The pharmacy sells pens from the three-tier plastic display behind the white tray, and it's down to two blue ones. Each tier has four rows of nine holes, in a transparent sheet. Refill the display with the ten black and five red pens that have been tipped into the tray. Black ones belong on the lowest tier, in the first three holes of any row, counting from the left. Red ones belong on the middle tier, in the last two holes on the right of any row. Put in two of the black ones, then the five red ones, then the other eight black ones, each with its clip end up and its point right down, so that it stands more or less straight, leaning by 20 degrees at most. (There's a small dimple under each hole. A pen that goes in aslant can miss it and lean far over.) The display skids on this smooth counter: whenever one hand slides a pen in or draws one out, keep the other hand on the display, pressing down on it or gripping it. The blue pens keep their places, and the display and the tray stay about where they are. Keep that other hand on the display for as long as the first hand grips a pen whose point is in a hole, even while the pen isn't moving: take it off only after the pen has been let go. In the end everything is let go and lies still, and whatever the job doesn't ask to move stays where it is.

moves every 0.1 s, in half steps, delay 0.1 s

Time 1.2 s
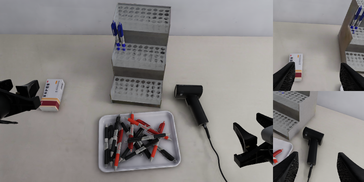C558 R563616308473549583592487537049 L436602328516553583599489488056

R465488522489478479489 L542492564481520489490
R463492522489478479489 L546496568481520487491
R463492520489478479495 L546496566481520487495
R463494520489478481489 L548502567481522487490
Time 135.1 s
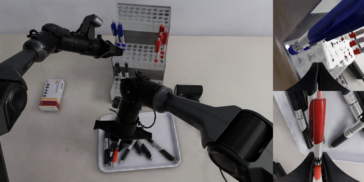C558 R484663306470590468595527486010 L487638380579555527559441445000

L498518498
L498518498
R516498527512504499491 L496518498
R533496554524508499491 L496518498
R535498560528510498491 L496518498
R542498572532512498491 L496518498
R548496577534512498491 L496518498
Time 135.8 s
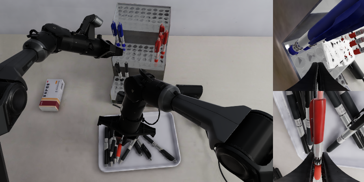C558 R488661311470593478595528487010 L487638380579555527559441445000

R546496570530510498491 L498518498
R550492571532510498491 L498518498
R552488571534510498491 L496518498
R548488565532510500491 L496518498
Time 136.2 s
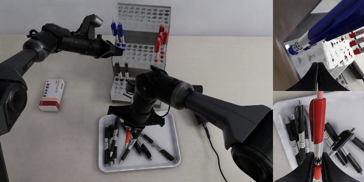C558 R496659323470596498595529489010 L487638380579555527559441445000

R550484567534508500491 L496518498
R554480569536508500491 L498518498
R550480563532506498491 L498518498
R554476563534504500491 L496518498
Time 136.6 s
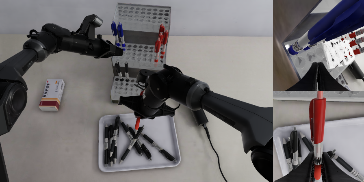C558 R504655333471594516595531491010 L487638380579555527559441445000

R556470563536504500491 L496518498
R549474557532504500491 L496518498
R553464559538502498491 L498518498
R562454563544500498491 L496518498
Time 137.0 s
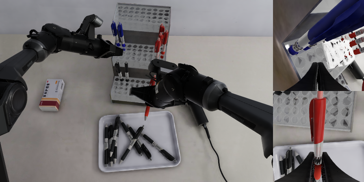C558 R511651340471591531595532494010 L487638380579555527559441445000

R568444562548498499491 L496518498
R569438560550498499491 L496518498
R563436555550494499491 L498518498
R557434551550492497491 L498518498
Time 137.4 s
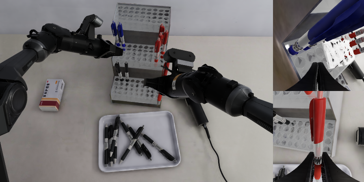C558 R521641349472580552595531503010 L487638380579555527559441445000

R547440555550488497491 L498518498
R539446560550486495491 L496518498
R527452561550482493491 L496518498
R519454559550478493491 L496518498
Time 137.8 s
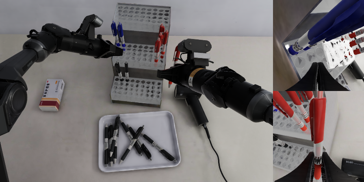C558 R529631359469563572595526518010 L487638380579555527559441445000

R513456549546476493491 L498518498
R506458542544472494491 L496518498
R500466528542468494491 L496518498
R493472516538466496491 L496518498
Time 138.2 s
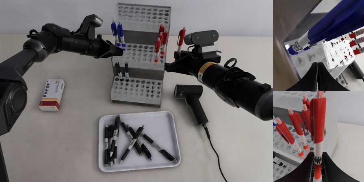C558 R531623366462546580592517534010 L487638380579555527559441445000

R486482503534462496491 L498518498
R484488493530460494491 L498518498
R477496487526460495491 L496518498
R473502483522460497491 L496518498
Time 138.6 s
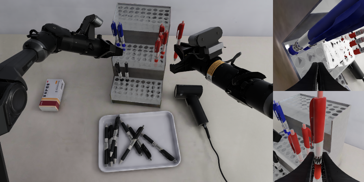C558 R529618367445530578582505556010 L487638380579555527559441445000

R468512496514470499491 L496518498
R468518508508482502491 L498518498
R473518516504490502491 L498518498
R479510515504494502491 L498518498
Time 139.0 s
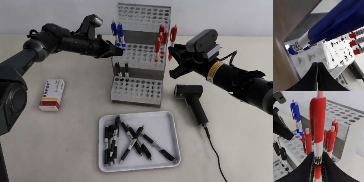C558 R525620367436527572575501566010 L487638380579555527559441445000

R483504515 L496518498
R481502513 L496518498
R481502515 L496518498
R481504515 L496518498
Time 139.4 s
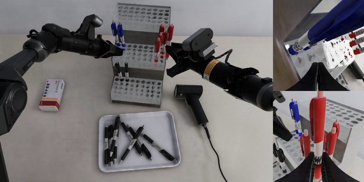C558 R523621369436526572575500567010 L487638380579555527559441445000

R483506515 L496518498
R487506513 L496518498
R490506509 L498518498
R494506506 L498518498
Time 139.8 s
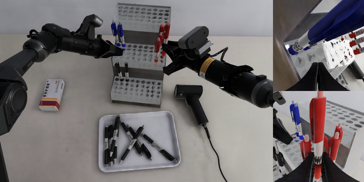C558 R521621371435526571574500567010 L487638380579555527559441445000

R496506504 L498518498
R498506504 L496518498
R498506504 L496518498
R498506504 L496518498
R498504502 L496518498
L496518498
